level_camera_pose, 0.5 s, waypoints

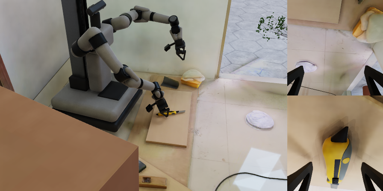R 147 1259 1635, 33 94 8, -23 -1 97, 72. L 275 961 1900, 32 95 -2, 7 -1 100, 89. Camera 1309, 0 56 83, 100 0 0
R537815659533594508477499597072 L569740725532595498507499600089

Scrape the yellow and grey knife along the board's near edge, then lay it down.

R534800659533594508477499597072
